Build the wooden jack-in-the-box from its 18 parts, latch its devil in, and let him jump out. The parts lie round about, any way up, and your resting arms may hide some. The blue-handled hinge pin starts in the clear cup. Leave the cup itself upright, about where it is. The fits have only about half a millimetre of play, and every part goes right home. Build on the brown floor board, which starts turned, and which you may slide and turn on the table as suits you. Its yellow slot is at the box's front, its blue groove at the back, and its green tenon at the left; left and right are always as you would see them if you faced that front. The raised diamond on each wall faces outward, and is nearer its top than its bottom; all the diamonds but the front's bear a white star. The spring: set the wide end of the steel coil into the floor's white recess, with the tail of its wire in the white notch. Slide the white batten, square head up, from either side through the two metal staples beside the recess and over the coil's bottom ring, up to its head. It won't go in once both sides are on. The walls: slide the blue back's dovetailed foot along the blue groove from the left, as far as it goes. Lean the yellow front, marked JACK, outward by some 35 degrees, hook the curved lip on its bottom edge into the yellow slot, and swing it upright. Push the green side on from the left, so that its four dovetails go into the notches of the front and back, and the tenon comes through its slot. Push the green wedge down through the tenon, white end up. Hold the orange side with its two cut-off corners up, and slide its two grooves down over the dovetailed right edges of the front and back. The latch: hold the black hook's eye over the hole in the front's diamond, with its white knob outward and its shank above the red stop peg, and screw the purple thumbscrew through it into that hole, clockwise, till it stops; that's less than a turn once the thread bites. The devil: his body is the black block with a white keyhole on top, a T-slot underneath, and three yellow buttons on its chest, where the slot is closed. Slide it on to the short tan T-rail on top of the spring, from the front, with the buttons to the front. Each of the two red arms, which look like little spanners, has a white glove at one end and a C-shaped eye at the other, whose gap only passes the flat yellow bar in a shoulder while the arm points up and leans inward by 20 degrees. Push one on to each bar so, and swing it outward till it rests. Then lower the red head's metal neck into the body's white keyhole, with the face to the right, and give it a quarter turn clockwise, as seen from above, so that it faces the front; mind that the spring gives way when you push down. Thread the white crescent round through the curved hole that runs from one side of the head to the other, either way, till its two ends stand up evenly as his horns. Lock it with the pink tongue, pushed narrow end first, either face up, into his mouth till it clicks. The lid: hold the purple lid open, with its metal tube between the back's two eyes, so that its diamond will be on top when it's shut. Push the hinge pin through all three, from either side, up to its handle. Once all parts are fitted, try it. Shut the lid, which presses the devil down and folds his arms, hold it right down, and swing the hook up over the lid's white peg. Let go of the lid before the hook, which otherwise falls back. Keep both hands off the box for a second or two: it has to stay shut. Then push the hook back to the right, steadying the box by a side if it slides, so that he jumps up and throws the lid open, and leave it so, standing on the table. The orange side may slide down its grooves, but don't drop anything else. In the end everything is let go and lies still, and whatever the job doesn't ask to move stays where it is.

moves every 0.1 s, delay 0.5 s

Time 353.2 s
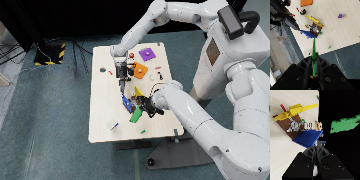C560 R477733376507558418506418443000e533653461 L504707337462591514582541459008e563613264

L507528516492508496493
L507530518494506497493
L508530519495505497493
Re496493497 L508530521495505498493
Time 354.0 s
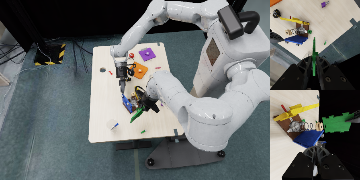C560 R478733376507558419506418443000e531651460 L505718343473596495568515428008e542608286

L502519513497503499493
L505520514497503498493
L503516510498502499493
Re496494497 L502511506
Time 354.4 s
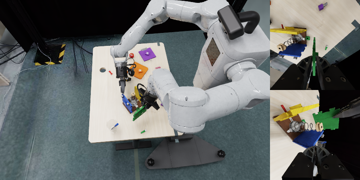C560 R478733376507558419506418443000e530649459 L509729351475596490563508423008e533614299

Re496493496 L500508506499501499493
L498506507
L498506507499501500493
L499505506
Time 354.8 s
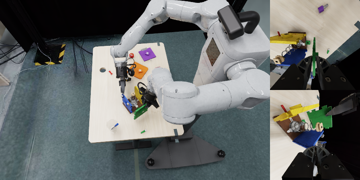C560 R478733376507558419506418443000e530649459 L510736356477596488560504420008e530619306

L500504505499500500493
L499503504
L499503504
Re497495497 L498501503
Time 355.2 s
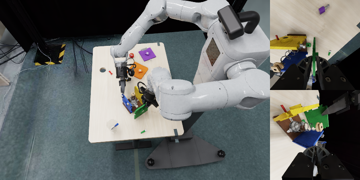C560 R478733375507558419506418443000e529647458 L510740358478597487558502419008e528621310

Re496494496 L497501504
L497500504
L499500502
hold
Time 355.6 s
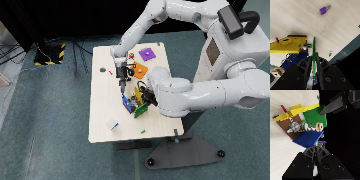C560 R478733376507558419506418443000e529647458 L510741360478596486558501418008e528623312

hold
hold
hold
hold
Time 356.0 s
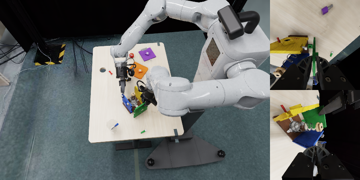C560 R478733375507558419506418443000e528646457 L510741361477596486558501419008e527623313

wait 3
L499500502500496499493
L499501504500492499493
L498501506500491499493
L499501505499491499493
L498500504499493500493
L498500504500496500493
L498500503
Re497495496 L498500503
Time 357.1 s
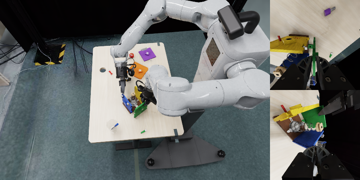C560 R478733375507558419506418443000e528646457 L509742362480597484564501423008e527624314

Re497494496 L499500502
L498500501
L498500500
L498500499
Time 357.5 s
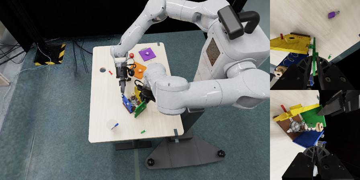C560 R478733375507558419506418443000e528646457 L509742363482597482570500429008e527626316

R501502500 L498500499500504500493
R501503501 L498500499500507500493e500491503
R501504502 L497499500500509500493e501490504
R501505502 L497499501500511501493
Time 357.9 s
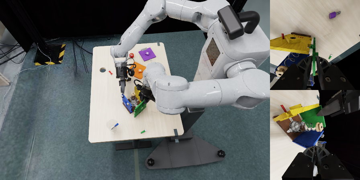C560 R478733375507558419506418443000e527644456 L508742364482597482571500429008e527626317

R501505501 L496499502500509501493
R501504501 L497499502500507501493
R501503502e497496496 L496499504500504501493
R502503502e497495496 L495499505
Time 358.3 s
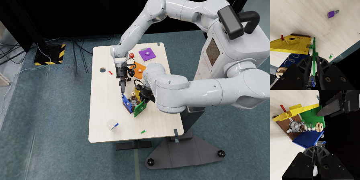C560 R478734375507557418506418443000e527645456 L508742364482597483566499425008e527625317

R501503503 L495499505
R502502502 L496499504
R501502501 L497499503
R501502501 L497499503
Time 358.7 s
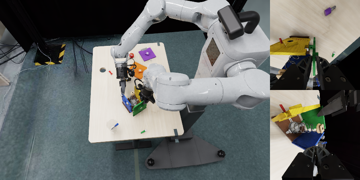C560 R478735376507557418505418443000e527645455 L508742364480597485558499418008e527623318

R501502502 L498499503
R501502502 L498499503
R501502502 L498499503
R501502502 L498499503
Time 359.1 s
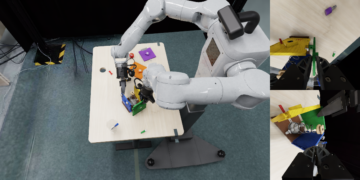C560 R478735376507557418506418443000e527644454 L507742365480597484557499418008e527623319

R501502502 L498499503
R501502502 L498499502
R501502501 L498499502
R501502501 L498499502
R501502501 L498499501
R501502501 L498499501
R501502501 L498499501
R501502501 L498499501
R501502501 L498499501
R501502501 L498499501
R501502501 L499499500
R501502501 L500500498
R502502501 L501500497
R502502501 L501500496
R502502500 L500500495500501500493
R502502500 L500500495
R502502500 L500500495
R502502500 L500500496
R502502500 L502501495
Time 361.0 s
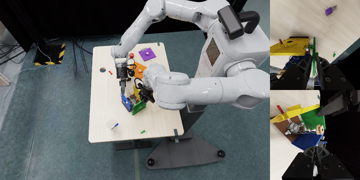C560 R478735376507557418506418443000e527644454 L507742365479597485556500417008e527623319

R502502500 L502501495
R502502500 L502501495
R502502500 L502501495
R502502500 L502501495
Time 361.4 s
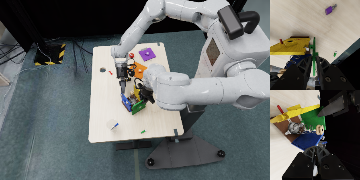C560 R478735376507557418506418443000e527644454 L507742365478597487555501417008e527623318

R502502500 L502501496
R502502500 L502501497
R502502500 L502500498
R502502500
R502502500
R502502500
R502502500
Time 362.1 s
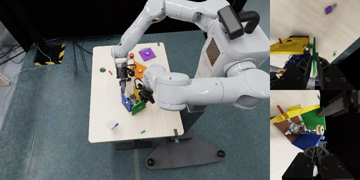C560 R478735376507557418506418443000e527644454 L507742364478597486555500417008e527623318

R502502500
R502502500
R502502500
R502502500
R502502500 L500501501
R502502500 L499501501
R502502500 L499501502
R502502500 L500501503
R502502500 L501501503
R502502500 L500501503
R502502500 L500501503
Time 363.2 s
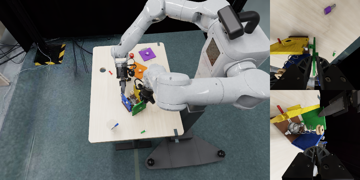C560 R478735376507557418506418443000e527644454 L507742364479597486556500417008e527622318

R502502500 L500501504
R502502500 L500501504
R502502500 L500500504
R502502500 L499500504
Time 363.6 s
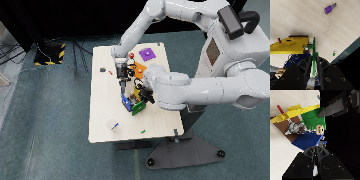C560 R478735376507557418506418443000e527644454 L507742364479597485556500417008e527623318

R502502500 L499500504
R502502500 L498500505
R502502500 L497500507
R502502500 L496500508
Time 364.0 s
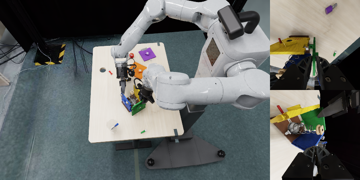C560 R478735376507557418506418443000e527644454 L506742365479597485556500417008e527623319

R502502500 L500500500500500500493
R502502500 L500500500
R502502500
R502502500
